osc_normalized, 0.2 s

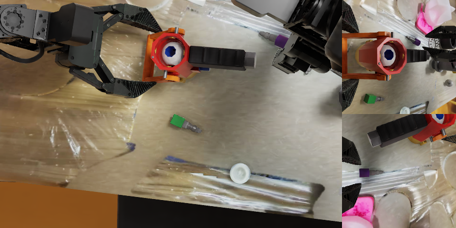R 329 -167 39, 16 30 -94, 88 -47 0, 35. L 308 34 29, -8 -69 -72, -99 10 1, 78. Camera 146 -210 901, 8 25 -96, 2 -97 -25

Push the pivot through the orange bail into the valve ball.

[0.004, 0.012, -0.049, 0.013, -0.004, 0.011, 0.27, 0.000, 0.000, 0.000, 0.000, 0.000, 0.000, 0.23]
